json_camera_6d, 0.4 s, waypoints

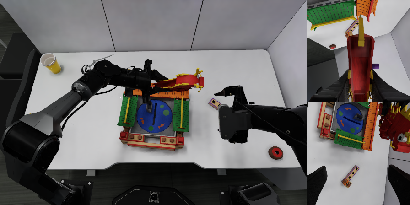R 197 30 582, -35 -4 94, -12 -99 -8, 99. L 40 -59 683, 87 11 48, 4 -99 15, 29. Camera 852, -2 -42 -91
{"right": {"position": [0.197, 0.030, 0.582], "rotation": [-0.931, 0.138, -0.338, -0.116, -0.990, -0.085], "gripper": 0.099}, "left": {"position": [0.040, -0.059, 0.683], "rotation": [-0.494, 0.114, 0.862, 0.040, -0.987, 0.153], "gripper": 0.029}}

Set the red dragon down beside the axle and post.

{"right": {"position": [0.179, -0.002, 0.585], "rotation": [-0.750, 0.659, -0.060, -0.611, -0.725, -0.317], "gripper": 0.100}, "left": {"position": [0.052, -0.044, 0.690], "rotation": [-0.272, 0.742, 0.613, -0.151, -0.662, 0.734], "gripper": 0.000}}
